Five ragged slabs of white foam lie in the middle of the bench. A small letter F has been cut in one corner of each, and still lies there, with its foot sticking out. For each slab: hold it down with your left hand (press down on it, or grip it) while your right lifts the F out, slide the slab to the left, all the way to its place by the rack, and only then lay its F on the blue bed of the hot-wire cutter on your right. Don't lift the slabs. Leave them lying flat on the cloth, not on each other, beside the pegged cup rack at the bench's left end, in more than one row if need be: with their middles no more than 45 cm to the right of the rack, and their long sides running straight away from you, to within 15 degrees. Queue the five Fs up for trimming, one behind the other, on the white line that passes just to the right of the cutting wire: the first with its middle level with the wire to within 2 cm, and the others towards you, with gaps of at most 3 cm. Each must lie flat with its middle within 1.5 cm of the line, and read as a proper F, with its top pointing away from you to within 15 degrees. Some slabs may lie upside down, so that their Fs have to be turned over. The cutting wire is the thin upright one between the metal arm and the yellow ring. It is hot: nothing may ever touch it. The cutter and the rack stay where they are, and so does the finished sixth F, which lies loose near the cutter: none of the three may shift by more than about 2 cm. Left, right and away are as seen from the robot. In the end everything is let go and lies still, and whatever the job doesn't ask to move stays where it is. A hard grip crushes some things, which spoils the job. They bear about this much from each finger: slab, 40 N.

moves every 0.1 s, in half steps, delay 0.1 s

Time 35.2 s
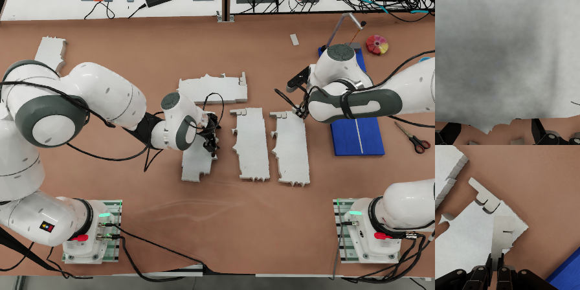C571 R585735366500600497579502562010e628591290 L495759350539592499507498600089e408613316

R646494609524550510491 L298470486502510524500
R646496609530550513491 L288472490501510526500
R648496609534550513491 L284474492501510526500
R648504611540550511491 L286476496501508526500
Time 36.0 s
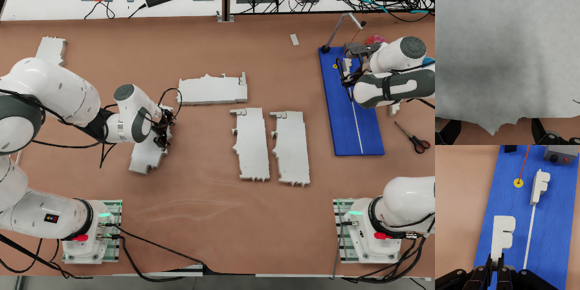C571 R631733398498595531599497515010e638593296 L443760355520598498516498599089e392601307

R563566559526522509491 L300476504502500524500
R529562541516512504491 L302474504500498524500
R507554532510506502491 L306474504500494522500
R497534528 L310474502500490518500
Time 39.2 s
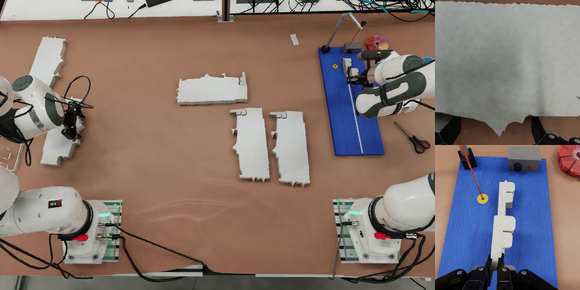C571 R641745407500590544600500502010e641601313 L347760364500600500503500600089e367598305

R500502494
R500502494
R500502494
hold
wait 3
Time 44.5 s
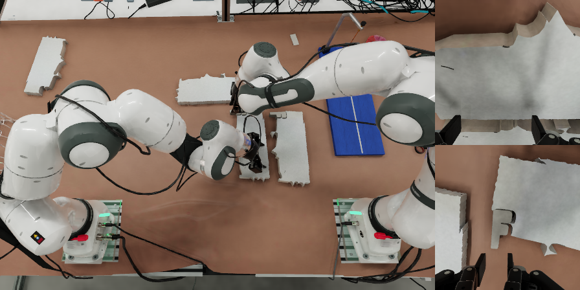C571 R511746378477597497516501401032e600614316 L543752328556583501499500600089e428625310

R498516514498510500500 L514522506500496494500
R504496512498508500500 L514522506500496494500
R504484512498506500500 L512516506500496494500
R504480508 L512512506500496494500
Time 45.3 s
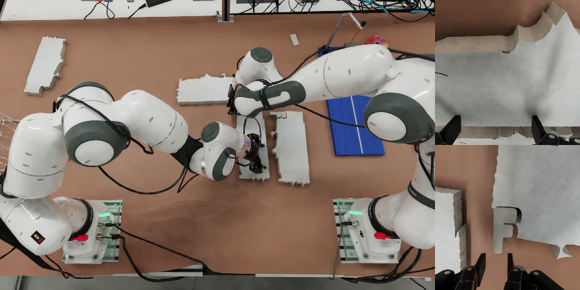C571 R508751380475597498512500401032e597618318 L544754328557582501498500600089e429628311

R510488498 L508512504
R510490496 L506512504
R506494496 L502514504
R504498494 L500514502
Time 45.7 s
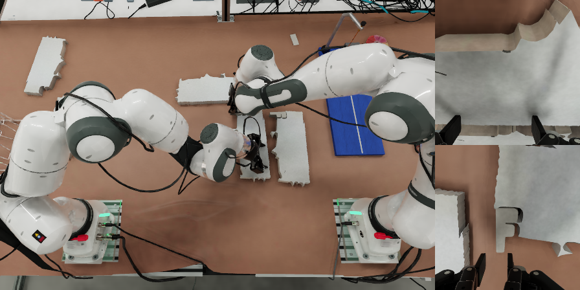C571 R509749380476597497510500401032e598618318 L545754328559581502496500600089e429630313

R502500494 L498512502
R502502494 L498512502
R502502494 L498512502
R502502496 L498512502
R502502496 L498512502
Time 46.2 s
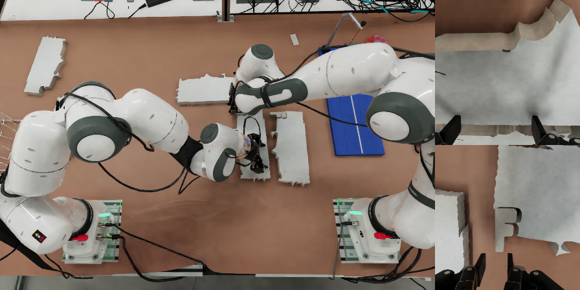C571 R509749380476597497510499401032e598618318 L545754328559581502496500600089e429630314

L498512502
L498512502
L498512502
L498512502
L498512502
L498512502
L498512502
L498512502
L498512502
R500520502 L500516500
R502540500502498500500 L500518498
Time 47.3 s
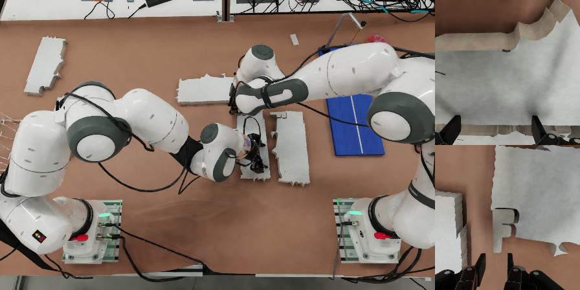C571 R510749379476597496510499401032e598617318 L545754328559581502496500600089e429630314

R504554500 L500518498
R502564504 L500518498
R500554506 L500518498
R496540510 L500518498
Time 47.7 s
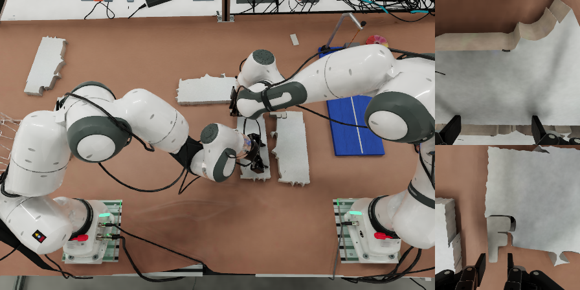C571 R511754378476597497510499400032e598618319 L545754328559580503496500600089e429630314

R496526512 L498518498
R496516514 L498518498
R494512514 L498518498
R496514514 L498518498
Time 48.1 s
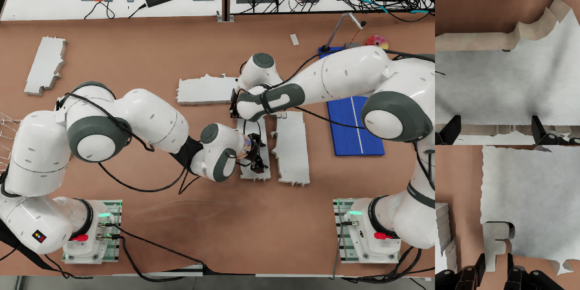C571 R511756378476597497510499400032e597620320 L545754328559580503496500600089e429630314

R496514512 L498518498
R494514512 L498518498
R494510510500498500469 L498518498
R494506508500498500469 L498518498
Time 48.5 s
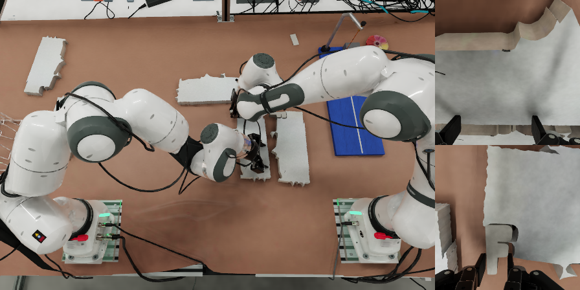C571 R512758379476597497511499401032e597621320 L545754328559580503496500600089e429630314

R496504506500500500469 L498518498
R498502504500500500484 L498518498
R500502502500500500491 L498518498
R500502502500500500491 L498518498
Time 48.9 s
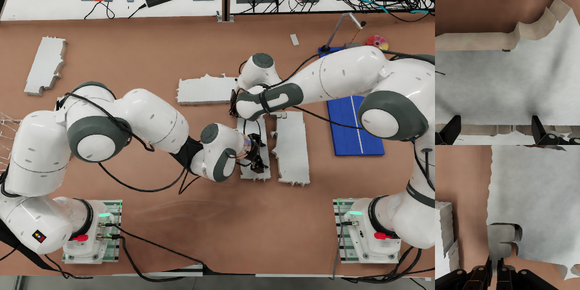C571 R511758379476597497511500401010e596622321 L545754328559580503496500600089e429630314

R500502500500500500491 L498518498
L498518498
L498518498
L498518498
L498518498
R500490498 L498518498
R500480498 L498518498
R500460498 L498518498
R502442498 L498518498
R504418494 L498518498
R506402490 L498518498
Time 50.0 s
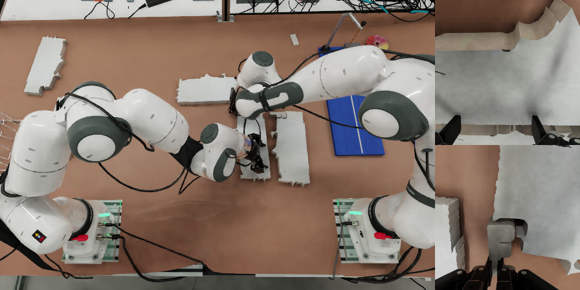C571 R510755381475597498511501401010e597621320 L545754328559580503496500600089e429630314

R532400489500494494491 L498518498
R558404487502486492491 L498518498
R604418486504474488491 L486508498
R644430485506464484491 L472498499
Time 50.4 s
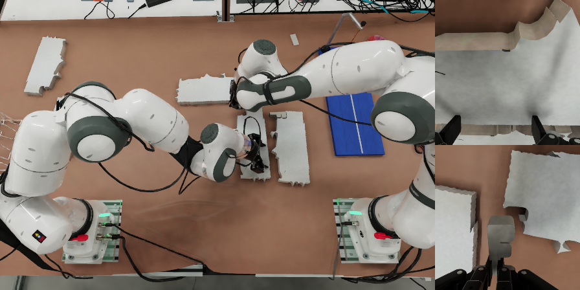C571 R511743383476597498516502401010e600615316 L545754328559580503496500600089e429630314

R682446484508454480491 L454494499
R704456482508446478491 L436490499
R714468478506442478491 L422490496
R715476476504440478491 L414492494
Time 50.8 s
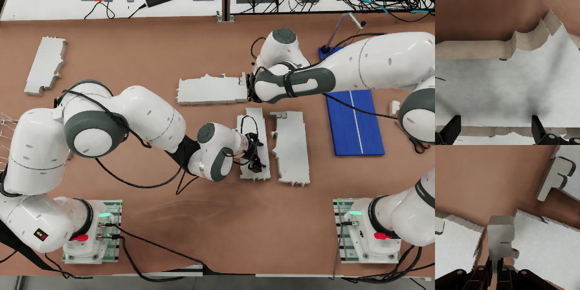C571 R533737385484599498539505408010e609606312 L542754329560580503495500600089e426630317

R713482474500440480491 L412492492
R709484474498440482491 L410492490
R705484474494440484491 L420492488
R703484476492440486491 L430492487500504504500
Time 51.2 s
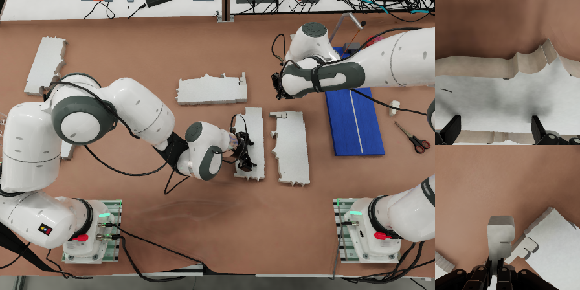C571 R563737386494600496566501425010e619600308 L533754330560580503495500600089e420629322

R701482476490438490491 L448474485500504504500
R698482478488438494491 L462456485502504504500
R697482476484440498491 L472444487502504504500
R694484478482440500491 L472438487504504506500
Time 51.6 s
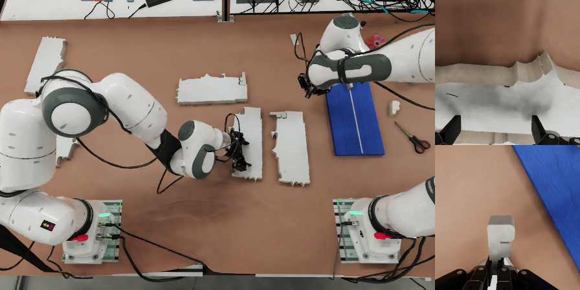C571 R593737387500600491587495451010e626597305 L529752330561579502495501600089e415628324

R690488478482440504491 L488452500502502508500
R686494480482440508491 L502466512500500508500
R664506479484448510491 L525480533498498508500
R644516483484454512491 L551486547498496508500
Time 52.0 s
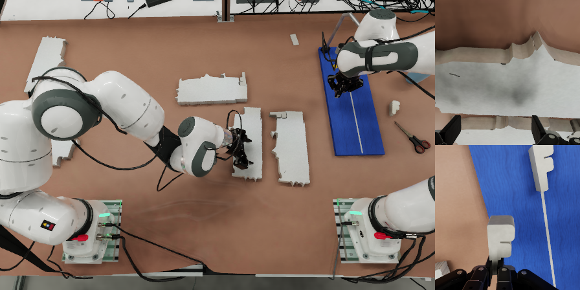C571 R622737387502599483598495480010e633597306 L531747331561579502498499600089e415624322

R608532486486464510491 L571488557498494506500
R580544490488470508491 L583484560498494506500
R542546495490482504491 L581480552498494504500
R516544496494490502491 L573482545498494502500
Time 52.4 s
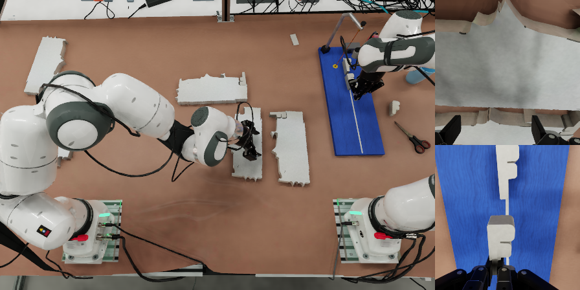C571 R640741385501598478600499499010e638598308 L540747340559580502498499600089e421625317

R502528500 L549506529496494502500
R498514502 L528532513496494502500
L512534504494494502500
R498496502 L506524500494494502500
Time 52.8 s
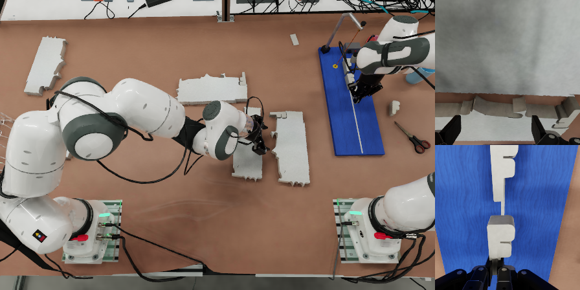C571 R642746385501597475600500502010e639601313 L547749344559581503498498600089e427628314

R498494500 L506506502
R496496498 L506490502
R496496496 L504484500
R498496496 L502482500
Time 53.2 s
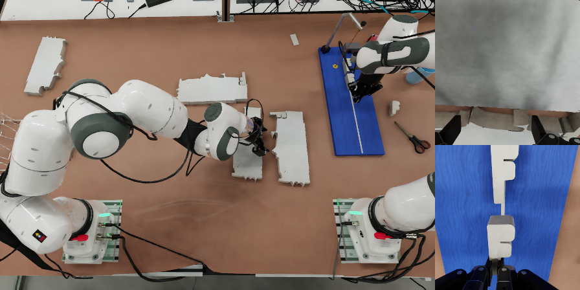C571 R642746386501597476600500502010e639601313 L548753345559581502497500600089e428631316

R500496496 L500484498
R500496496 L498488498
R500496496 L494490498
R500496496 L492492498
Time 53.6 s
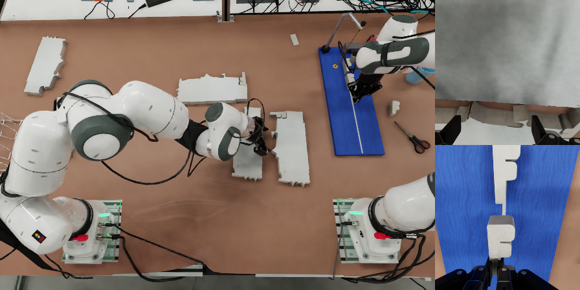C571 R641746386501597476600500503010e638601313 L549752345559581502496500600089e429631315

R500496496 L492494498
R500498494 L490498498
R500500494 L490502496
R500500494 L490504494
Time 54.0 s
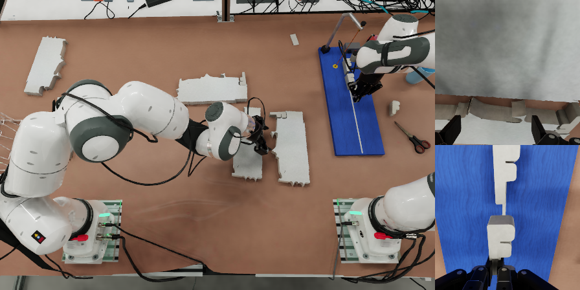C571 R641745386501597476600500503010e638601313 L549750345559581503495500600089e429630314

R500500494 L494502494
L496502496
hold
hold
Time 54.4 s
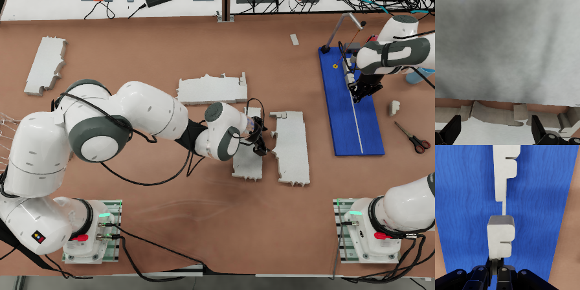C571 R641745385501597476600500503010e638601312 L548751344558581503495500600089e428630314

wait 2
L512498498500512500500
L522498494500522500500
L522498496502522498500
L522498504504516496500
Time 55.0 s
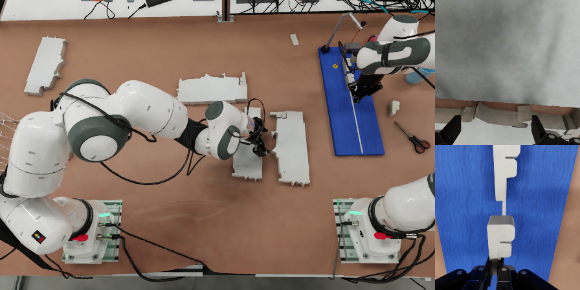C571 R641745385501597476600500503010e638600312 L548751343558582499499502600089e428629314

L518502508504510496500
L516506504504508496500
L518522504504508498500
L518538504504508496500
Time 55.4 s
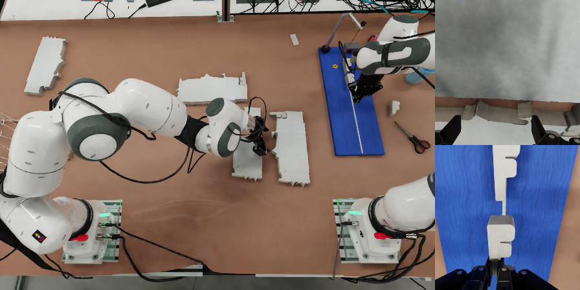C571 R641745385501597476600500502010e638600312 L548750343558582497502502600089e428630315

L516548504502506496500
L518554506
L520544510
L522530512504500496500
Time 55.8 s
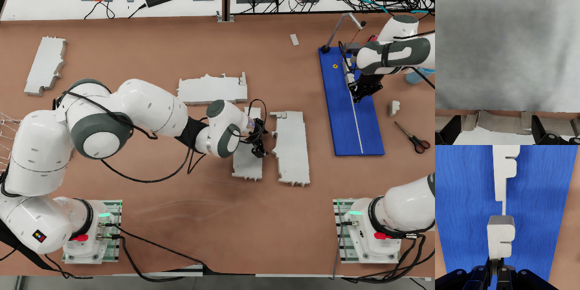C571 R641745385501597476600500502010e638600312 L548755342557582495505502600089e428632316

L522518512504500494500
L520512512506500494500
L520510510506500496500
L518512510506500496500
